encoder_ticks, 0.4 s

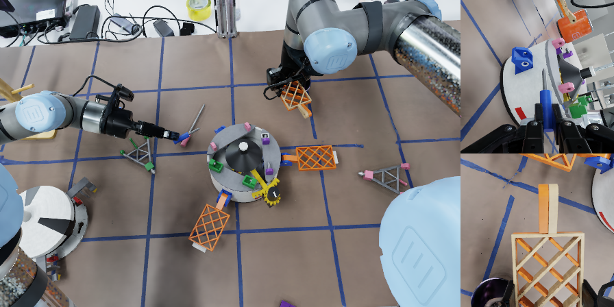R joints 97 -61 79 -109 -90 166, 658 -159 148, 0 0 -100, -35 94 0, 66. L joints -74 -121 -100 -101 31 81, 547 154 122, -16 -94 -32, -44 -22 87, 13. Camera 171 -8 803, 42 2 -91, -4 -100 -4
3150,1355,2952,808,1021,3939,66,1203,673,910,894,2401,2967,13

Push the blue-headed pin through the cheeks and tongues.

3300,1464,2763,889,1019,4004,26,1238,691,869,807,2407,3001,0
